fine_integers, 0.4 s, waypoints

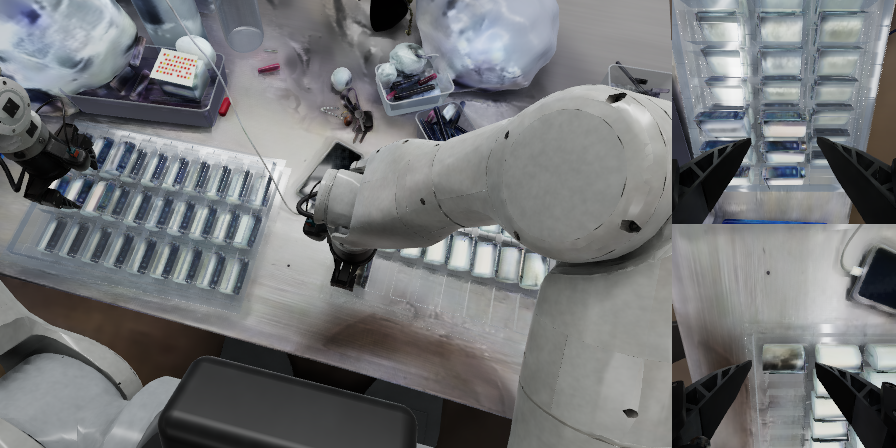R 313 2 81, 0 0 -100, 100 -5 0, 79. L 325 542 117, 0 0 -100, -100 -3 0, 79. Camera 89 -17 815, 36 9 -93, 24 -97 0
31255,234,8065,22716,21691,-54,7879,32456,54207,11683,-22495,21920,3,7941

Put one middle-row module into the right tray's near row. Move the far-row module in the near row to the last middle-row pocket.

31381,197,3896,22716,21720,-40,7960,32539,54305,7467,-22507,21898,-1,7960
